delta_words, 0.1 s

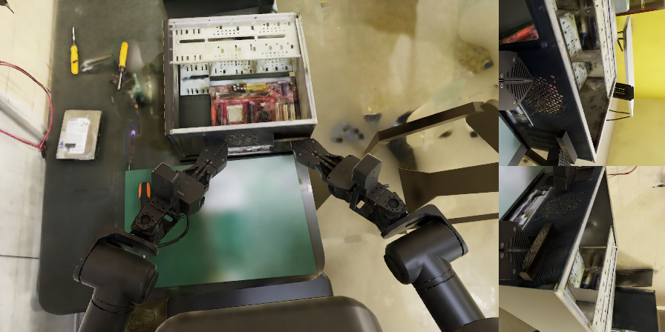R 109 715 295, -68 30 67, 71 1 71, 0. L -63 710 279, 49 33 81, 86 -1 -52, 0. Camera 817, 0 95 32, 100 0 0

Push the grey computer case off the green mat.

R left 1 down 1 away 7 tipaway 0 open 1 L away 7 tipaway 0
